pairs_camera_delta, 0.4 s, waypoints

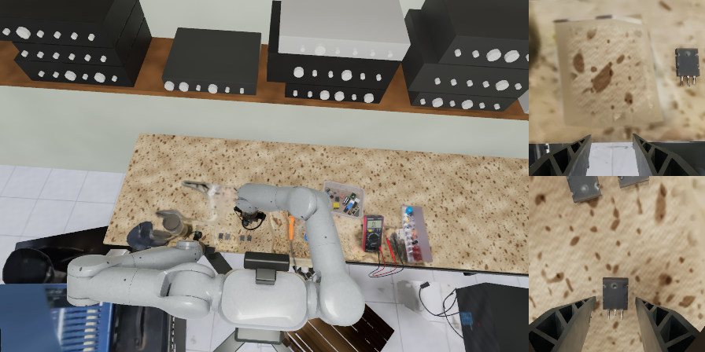R -64 203 1366, -3 47 88, -95 -30 13, 28. L -272 318 1282, 0 15 99, 100 7 -1, 28. Camera 1324, 2 -47 -88

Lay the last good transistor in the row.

R: position x=+0 y=+5 z=+9 rotation rx=-0.1 ry=-0.1 rz=+0.5 grip=-1 | L: position x=+0 y=+0 z=+0 rotation rx=+0.0 ry=+0.0 rz=+0.0 grip=+1
